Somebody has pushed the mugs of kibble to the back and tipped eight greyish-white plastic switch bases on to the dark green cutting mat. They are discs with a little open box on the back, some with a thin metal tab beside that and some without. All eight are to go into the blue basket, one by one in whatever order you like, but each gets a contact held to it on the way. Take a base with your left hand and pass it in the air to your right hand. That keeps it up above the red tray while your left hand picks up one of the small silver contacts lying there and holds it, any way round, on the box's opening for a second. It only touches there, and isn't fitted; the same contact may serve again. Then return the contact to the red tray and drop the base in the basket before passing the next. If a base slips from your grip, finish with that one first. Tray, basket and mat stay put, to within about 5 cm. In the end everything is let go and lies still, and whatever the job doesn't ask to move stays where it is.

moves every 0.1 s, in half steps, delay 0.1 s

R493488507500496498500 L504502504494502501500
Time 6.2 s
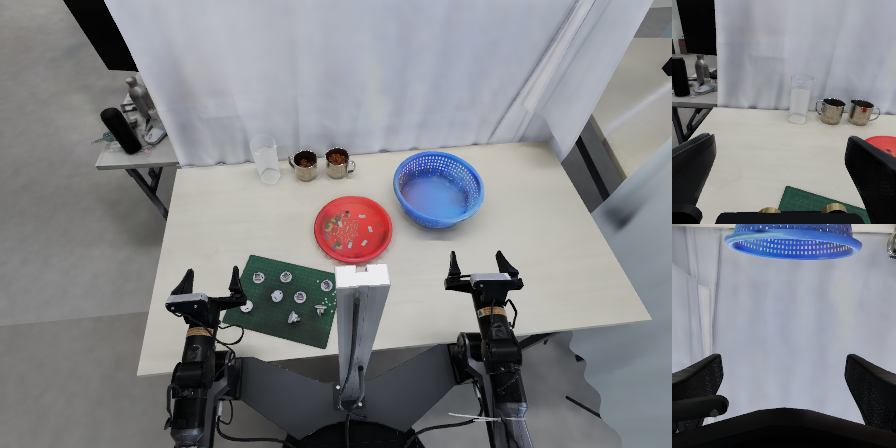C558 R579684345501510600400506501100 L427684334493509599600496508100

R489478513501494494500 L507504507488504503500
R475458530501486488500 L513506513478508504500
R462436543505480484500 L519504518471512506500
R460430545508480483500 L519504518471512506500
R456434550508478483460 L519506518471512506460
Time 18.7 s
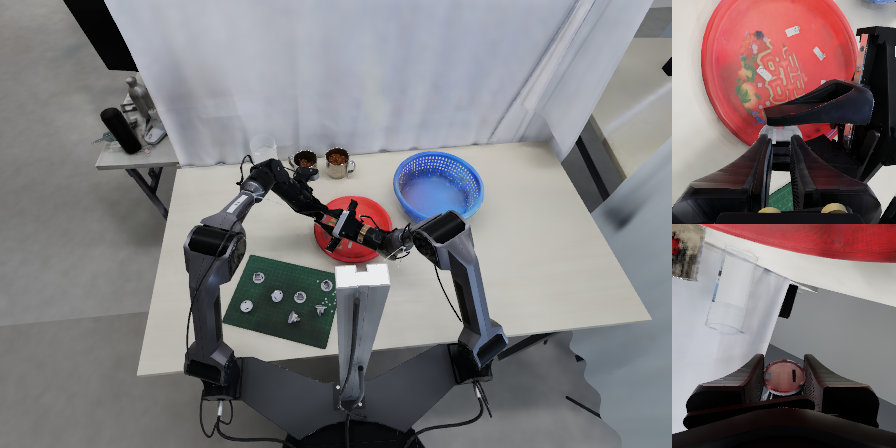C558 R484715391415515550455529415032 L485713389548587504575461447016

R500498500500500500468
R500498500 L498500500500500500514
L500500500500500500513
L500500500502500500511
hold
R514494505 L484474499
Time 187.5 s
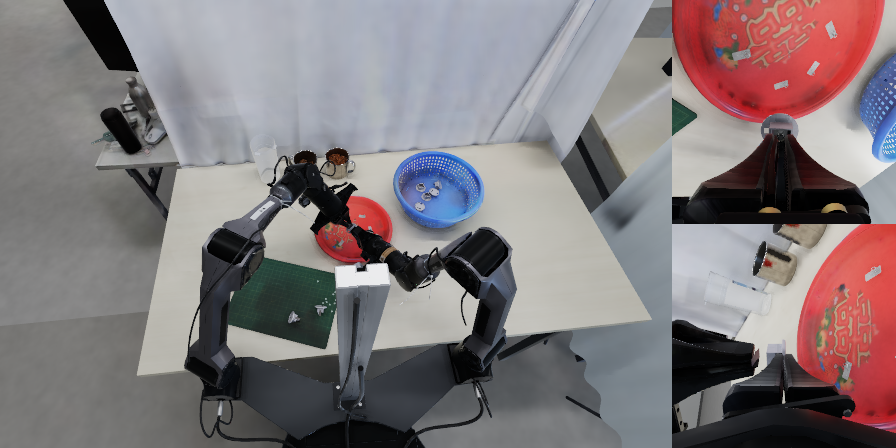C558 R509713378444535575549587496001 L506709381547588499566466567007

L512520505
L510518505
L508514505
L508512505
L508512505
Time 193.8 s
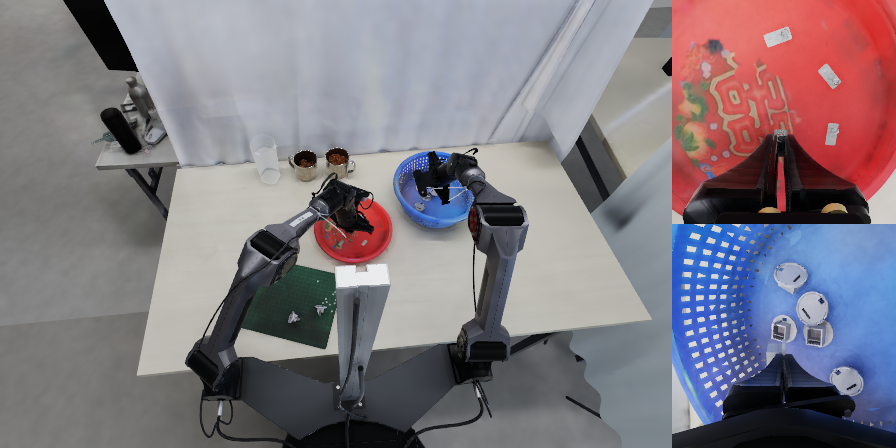C558 R572723429489589545527546415001 L509735391514598513586495449007

R504530474484500503499 L501514510510514505493
R504530474484500503499 L501510508508510503493
R504526478486500501499 L501508508506506501493
R501516486492500501499 L499504506
R501508492 L499504506
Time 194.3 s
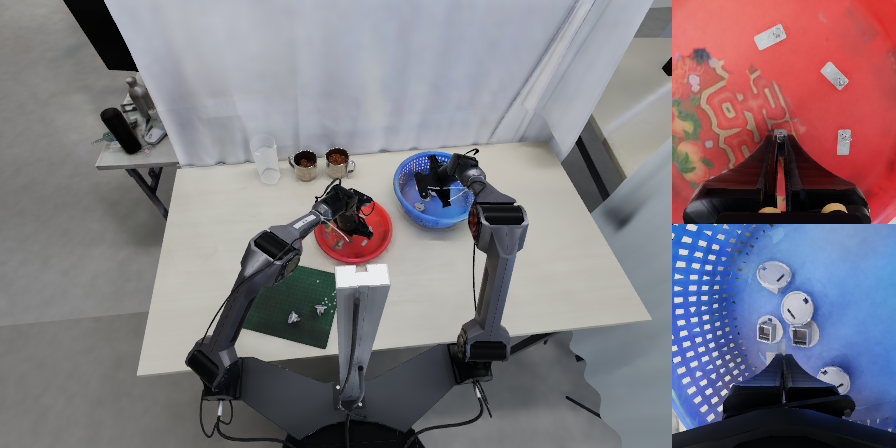C558 R572726427488591539526541413001 L509739391512598515581499442007

R500502498 L499502506
R500502498 L499498506
L499494506
L498494504
L498496504
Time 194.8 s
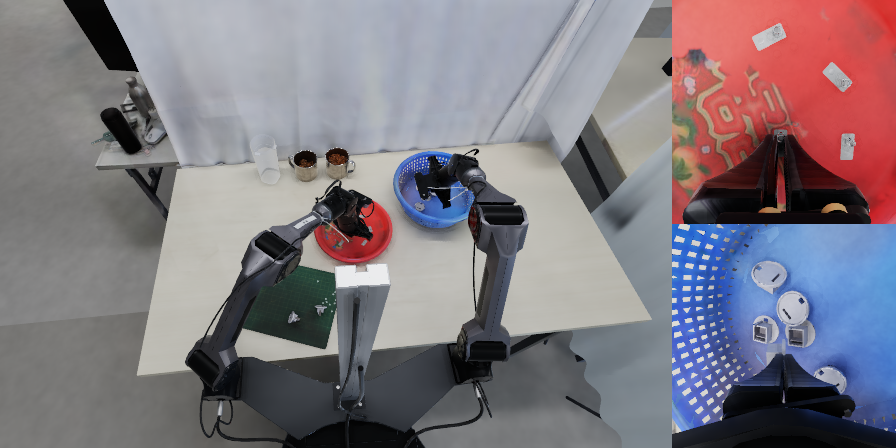C558 R572726426488591539526541413001 L509740391512598516581499442007

L498496504502498500518
L498496502502498500518
R500502500500500500518 L498496502502500500513
R500500500500500500518 L500494502
R500500500500500500512 L500492502
L500494502
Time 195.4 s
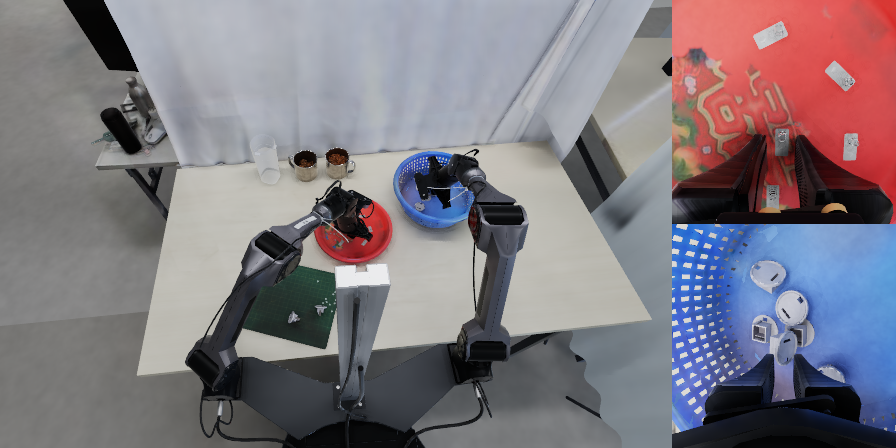C558 R572726426488591539526541412017 L509741391512598516581500442024

L500494502
L500494502
L500494502
L500494502
L500496502
hold
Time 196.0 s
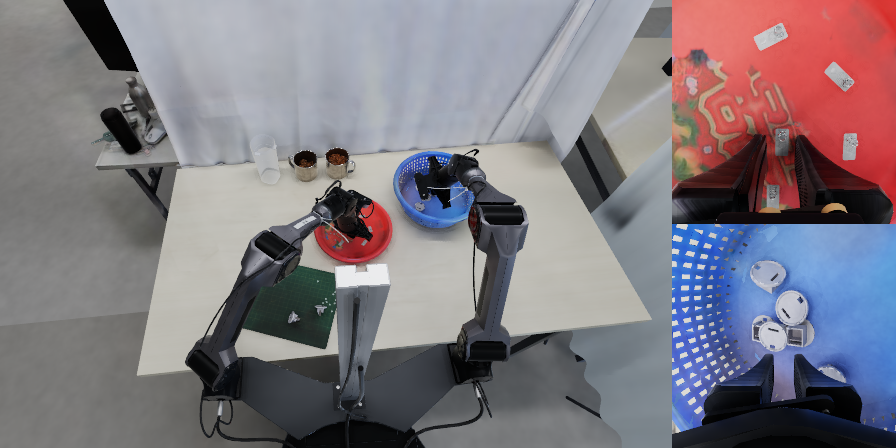C558 R572726426488591539526541412017 L509740392512598517581500442024

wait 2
R500472500506500501500 L500478500
R500446500510500499500 L498460500
R494418499520500496500 L492450481496494502500
R488400501529500490500 L487446465492490501500
R488420503525500490500 L487460463490490501500
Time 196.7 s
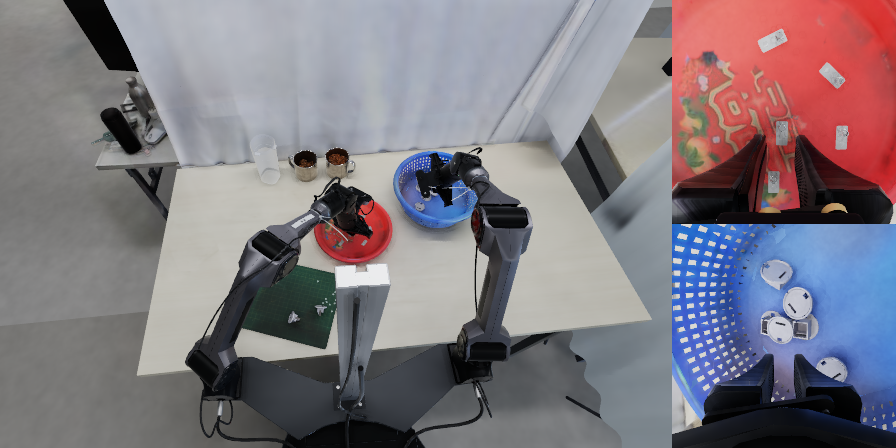C558 R572717425489589545526546415017 L508733390512598517582500443024

R478436504527496488500 L481478442486486505526
R472446502527496486500 L474490424481482506526
R470448501529494486500 L471492413477478508513
R466446503533492487500 L472492409477478508500
R466446503535492489500 L472492407477476506500
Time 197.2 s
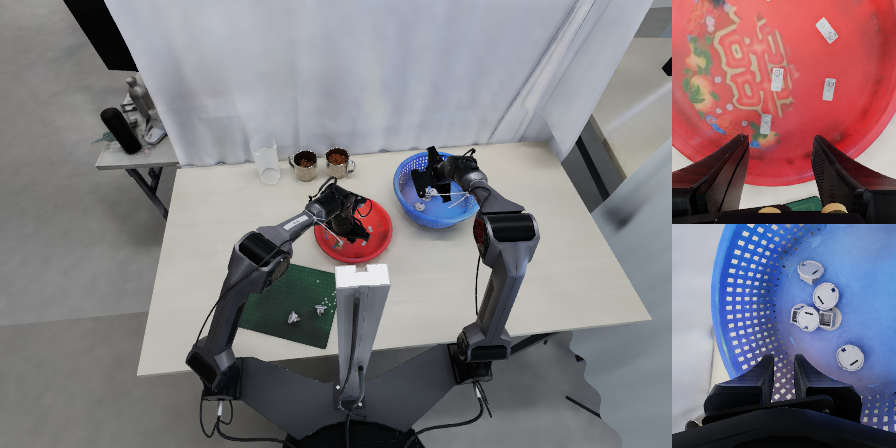C558 R568708424495581558533556424017 L503728378507599509588498453049

R464448503537490491500 L472494407477476506500
R462448503537488495500 L472498405475476506500
R460446503536486497500 L472502405475476506500
R458446500534486499500 L472504405475476506500
R456446500534484501500 L472508405475474506500
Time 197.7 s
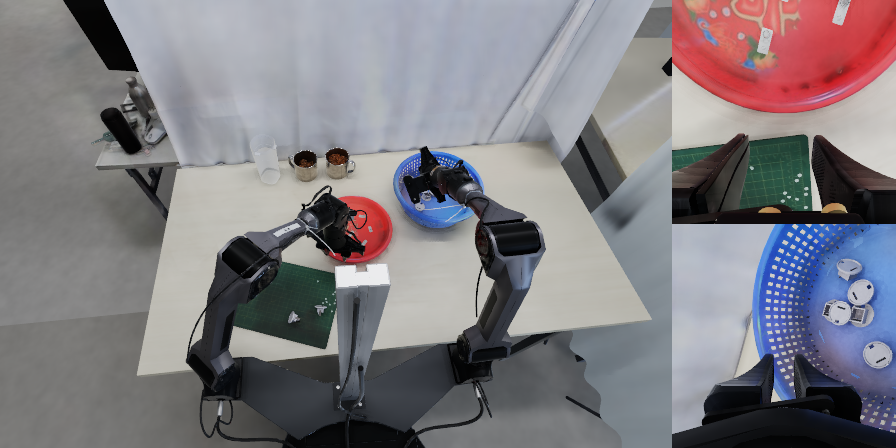C558 R561701423493568573540569440017 L497726361502600497594497467049

R456444500534482503500 L472510403475474506500
R456446500534480505500 L474512405475476506500
R458446498532480507500 L475514412477478506500
R460450499527480508500 L479514422479480506500
R464456499523480510500 L482514432484482505500
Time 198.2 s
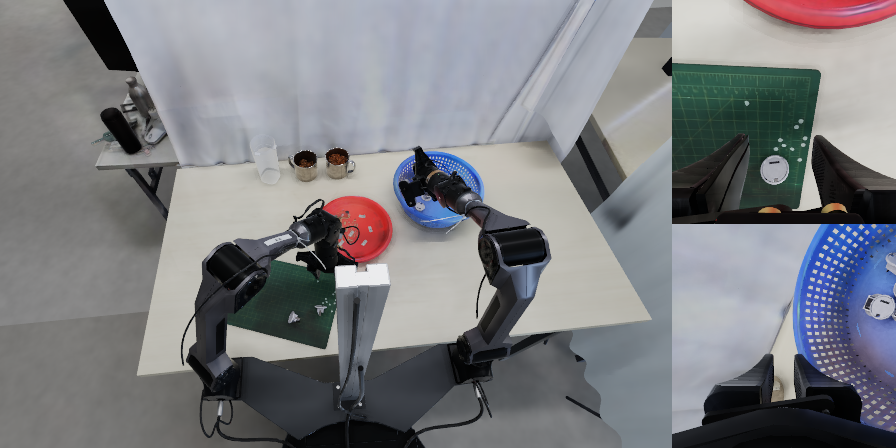C558 R555694423484554583544579457017 L491728345499599485598498482049

R466460497519482508500 L487512443486484505500
R472466498515486507500 L492510453488486503500
R482472498512492505500 L497508466490490501500
R486474501510494505500 L498508472492492501500
R486474499510492505500 L498508474494494501500
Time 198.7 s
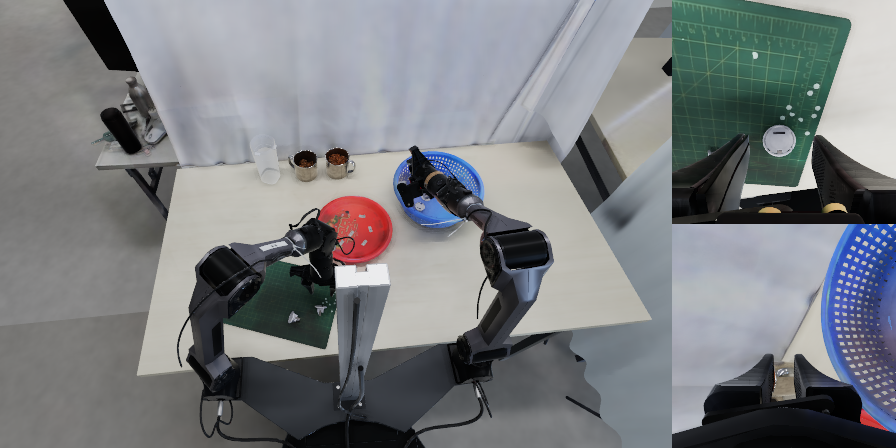C558 R551691422476547585544583467017 L488729337498598478599500490049

R486474499510492505500 L498508474494492501500
R486474499510492505500 L498508474494492499500
R486476499510494505500 L498508476492492499500
R486476499510494505500 L498508476492492501500
R488478499508494505500 L500506480494494501500
